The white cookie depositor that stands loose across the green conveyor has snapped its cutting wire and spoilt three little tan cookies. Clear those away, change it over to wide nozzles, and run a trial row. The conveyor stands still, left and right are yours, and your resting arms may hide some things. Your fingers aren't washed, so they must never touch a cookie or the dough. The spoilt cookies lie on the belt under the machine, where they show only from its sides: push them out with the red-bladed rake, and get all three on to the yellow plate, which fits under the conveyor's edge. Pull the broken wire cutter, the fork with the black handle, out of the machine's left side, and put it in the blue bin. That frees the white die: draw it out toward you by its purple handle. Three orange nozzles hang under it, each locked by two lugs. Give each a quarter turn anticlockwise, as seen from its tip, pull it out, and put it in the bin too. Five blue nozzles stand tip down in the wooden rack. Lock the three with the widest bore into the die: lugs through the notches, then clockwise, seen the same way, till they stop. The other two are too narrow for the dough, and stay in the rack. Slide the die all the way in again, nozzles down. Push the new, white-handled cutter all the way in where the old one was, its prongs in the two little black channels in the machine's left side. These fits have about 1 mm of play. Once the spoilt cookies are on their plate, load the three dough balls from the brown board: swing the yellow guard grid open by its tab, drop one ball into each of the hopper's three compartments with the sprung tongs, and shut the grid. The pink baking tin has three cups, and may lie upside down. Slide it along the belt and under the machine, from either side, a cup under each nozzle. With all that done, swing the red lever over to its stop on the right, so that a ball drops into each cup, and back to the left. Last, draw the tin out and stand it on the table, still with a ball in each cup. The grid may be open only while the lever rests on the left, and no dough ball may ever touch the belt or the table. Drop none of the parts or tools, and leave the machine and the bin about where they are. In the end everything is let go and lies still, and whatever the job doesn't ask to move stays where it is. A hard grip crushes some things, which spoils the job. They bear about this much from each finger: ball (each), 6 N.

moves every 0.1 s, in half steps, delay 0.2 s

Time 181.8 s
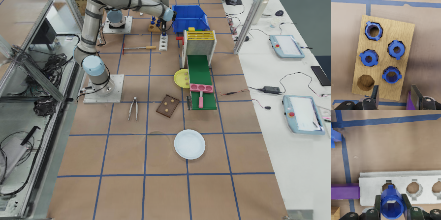C560 R498732570500600500494500400032 L485722610499600500600501505049

R498520500
R498510500
R500506500
hold
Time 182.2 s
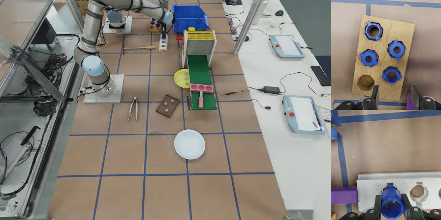C560 R498738570500600500494500400032 L485722610499600500600501505049

hold
hold
hold
hold
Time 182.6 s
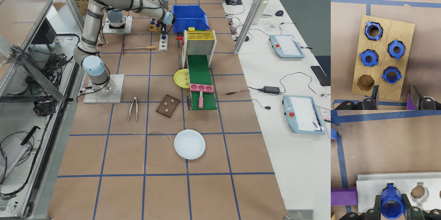C560 R498738570500600500494500400032 L485722610499600500600501505049

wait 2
R498500500500498500490
R498502500
R500504500
R500506500
R500506500
R500508500
R500508500
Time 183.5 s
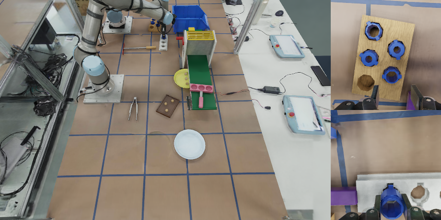C560 R498739570500600500495500400032 L485722610499600500600501505049

R500508500
R500508500
R500506500
R500504500
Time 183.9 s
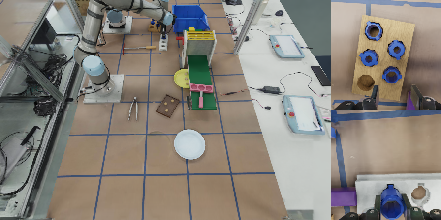C560 R498739570500600500495500400032 L485722610499600500600501505049

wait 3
R500502500
R500504500
R500506500
R500506500
R500506500
